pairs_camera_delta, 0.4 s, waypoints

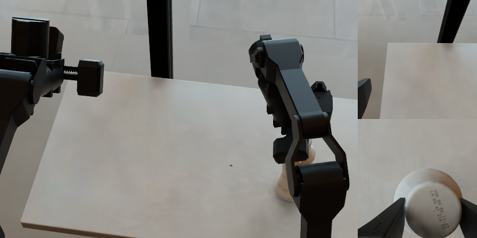R 241 44 1229, 39 61 69, -12 78 -62, 36. L -215 -93 1148, 13 -21 97, 99 10 -11, 86. Camera 1173, 0 -61 -79

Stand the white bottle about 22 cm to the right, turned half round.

R: rotation rx=-0.1 ry=+0.0 rz=+0.1 grip=-11 | L: position x=+0 y=+0 z=+0
